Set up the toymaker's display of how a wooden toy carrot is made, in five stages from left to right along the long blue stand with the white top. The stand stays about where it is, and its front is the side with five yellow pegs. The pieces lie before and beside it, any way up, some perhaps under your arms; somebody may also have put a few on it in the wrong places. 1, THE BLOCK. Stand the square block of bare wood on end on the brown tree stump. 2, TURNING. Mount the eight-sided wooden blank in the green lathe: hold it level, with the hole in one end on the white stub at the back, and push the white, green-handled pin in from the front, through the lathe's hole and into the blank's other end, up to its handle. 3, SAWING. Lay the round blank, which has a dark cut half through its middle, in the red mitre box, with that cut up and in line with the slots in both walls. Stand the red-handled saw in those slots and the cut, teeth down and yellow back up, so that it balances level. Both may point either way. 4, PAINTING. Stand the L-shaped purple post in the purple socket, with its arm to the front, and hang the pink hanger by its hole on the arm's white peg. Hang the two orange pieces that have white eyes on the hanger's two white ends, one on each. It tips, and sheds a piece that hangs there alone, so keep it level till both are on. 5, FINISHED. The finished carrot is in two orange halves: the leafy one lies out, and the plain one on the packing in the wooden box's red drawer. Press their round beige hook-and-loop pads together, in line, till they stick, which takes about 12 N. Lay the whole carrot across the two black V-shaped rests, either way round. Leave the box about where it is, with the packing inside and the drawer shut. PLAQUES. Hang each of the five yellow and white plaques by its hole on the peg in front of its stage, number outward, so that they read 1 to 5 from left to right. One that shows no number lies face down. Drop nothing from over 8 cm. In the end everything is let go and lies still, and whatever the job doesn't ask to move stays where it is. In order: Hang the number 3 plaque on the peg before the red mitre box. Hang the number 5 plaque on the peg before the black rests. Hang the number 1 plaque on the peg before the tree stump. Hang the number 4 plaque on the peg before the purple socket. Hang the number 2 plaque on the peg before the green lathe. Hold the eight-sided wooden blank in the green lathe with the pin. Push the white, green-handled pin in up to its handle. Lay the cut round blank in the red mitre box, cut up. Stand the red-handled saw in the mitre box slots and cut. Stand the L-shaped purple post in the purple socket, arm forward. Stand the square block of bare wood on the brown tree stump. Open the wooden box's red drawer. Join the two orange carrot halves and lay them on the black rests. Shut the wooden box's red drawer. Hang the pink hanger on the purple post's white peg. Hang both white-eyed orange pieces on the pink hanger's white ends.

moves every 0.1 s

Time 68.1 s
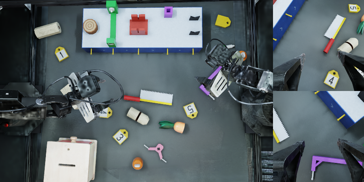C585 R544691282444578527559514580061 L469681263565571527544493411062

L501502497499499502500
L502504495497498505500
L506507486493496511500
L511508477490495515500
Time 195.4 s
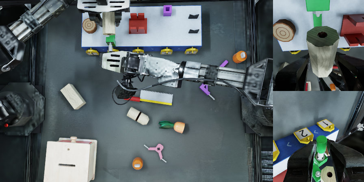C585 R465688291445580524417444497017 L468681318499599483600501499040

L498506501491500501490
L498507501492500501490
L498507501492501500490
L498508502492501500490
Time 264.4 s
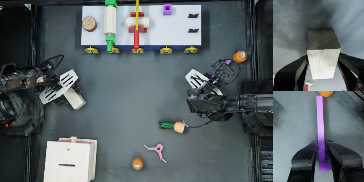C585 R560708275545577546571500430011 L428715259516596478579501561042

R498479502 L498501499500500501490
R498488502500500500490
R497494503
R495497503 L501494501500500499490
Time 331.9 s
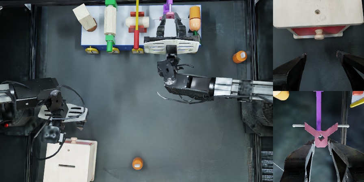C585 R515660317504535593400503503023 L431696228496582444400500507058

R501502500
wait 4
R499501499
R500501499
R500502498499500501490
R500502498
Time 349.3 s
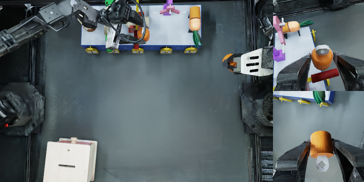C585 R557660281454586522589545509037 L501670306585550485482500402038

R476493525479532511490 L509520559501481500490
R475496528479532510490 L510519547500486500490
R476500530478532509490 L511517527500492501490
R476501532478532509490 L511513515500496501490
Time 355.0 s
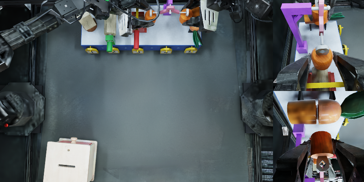C585 R528679320451587503497501400037 L507678322585552501501502400038

R502501501
R502500502
R501500501
hold
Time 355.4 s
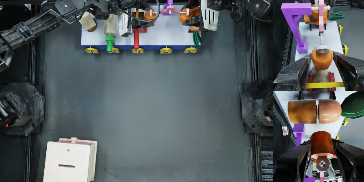C585 R528679321451587502497501400037 L507678322585552501501502400038

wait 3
L502499499
L502500500500500498490
L504499499
L505500499500500498490
L505502500500500498490
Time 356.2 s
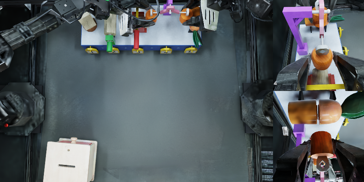C585 R528679321451587502497501400037 L507676322587550502501502400038

L506502500500500498490
L507504498500500498490
L508505498500500497490
L509506498499500497490
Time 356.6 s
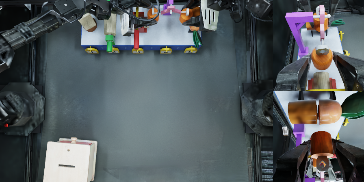C585 R528679321451587502497501400037 L509675322589546503502503400038

L510506497499500497490
L510505498499499496490
L510506495499500497490
L510507491
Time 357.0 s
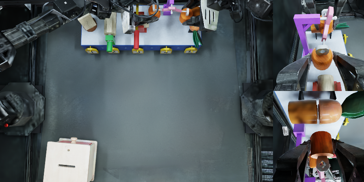C585 R528679321451587502497501400037 L510674325590542506505503400038

L509507489
L509508488
L509507487
L509508488
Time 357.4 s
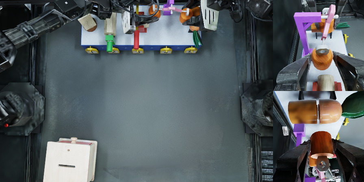C585 R528679321451587502497501400037 L510676325590542505505502400038

L509504488
L505501493
L498499507
L494497515501497499490
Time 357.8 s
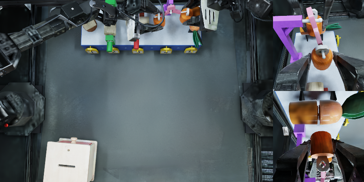C585 R528679321451587503497501400037 L514677319590543501501502400038

L495498512
L497498508
L499499502
hold
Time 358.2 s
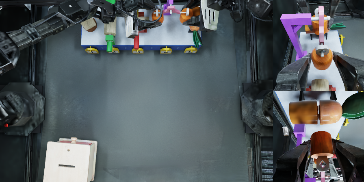C585 R528679321451587503497501400037 L513677322591542503502502400038

hold
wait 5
R499501500
R498500500501501500490
R496501500
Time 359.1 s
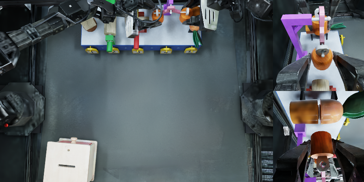C585 R528679321451587504496502400037 L513677322591542503503503400038

R495501500502501500490
R494502498502501499490
R493502497502501499490
R494502496
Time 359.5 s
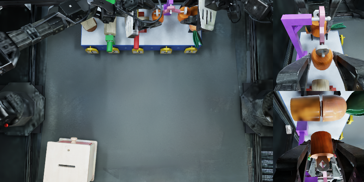C585 R526679322451587507493504400037 L513677322591542503503503400038

R495502497501500499490
R497502496
R498502497
R499502497
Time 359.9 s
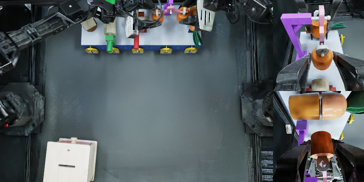C585 R526679322451587508493505400037 L513677322591542503503502400038

R499502496
R499502497
R498501496
R499502498
R501502498
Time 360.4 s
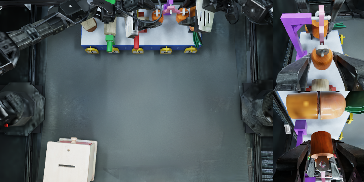C585 R525680321452587507493505400037 L513677322591542503503502400038

hold
hold
hold
hold
R500499501501500500522 L500499500500500500523
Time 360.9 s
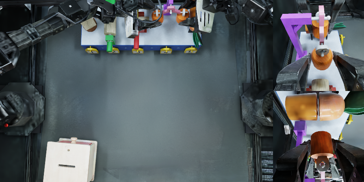C585 R526680321452587507493505400040 L513677322591542503503502400041

R500499501501500500522 L500499500500500500523
R500499500500500500516 L500500500499500500517
hold
hold
